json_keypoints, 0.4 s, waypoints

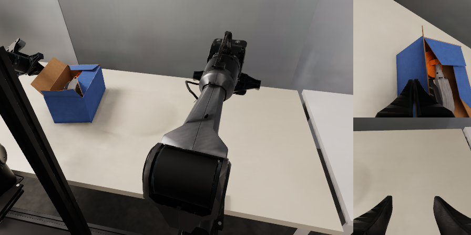R 266 -319 269, 70 -7 -71, -10 -100 1, 54. L 421 381 150, 66 -36 -66, 10 -83 55, 0. Camera -316 -294 630, 75 15 -64, 20 -98 1
{"right": {"points": [182.7, -310.6, 354.2, 270.0, -282.4, 268.3, 262.9, -356.4, 269.1]}, "left": {"points": [341.5, 424.5, 228.7, 421.8, 372.9, 155.3, 419.8, 389.5, 144.3]}}

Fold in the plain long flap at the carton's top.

{"right": {"points": [182.5, -310.5, 354.1, 269.9, -282.4, 268.4, 262.9, -356.1, 269.0]}, "left": {"points": [347.8, 370.3, 256.5, 428.2, 318.7, 183.3, 426.3, 335.2, 172.2]}}
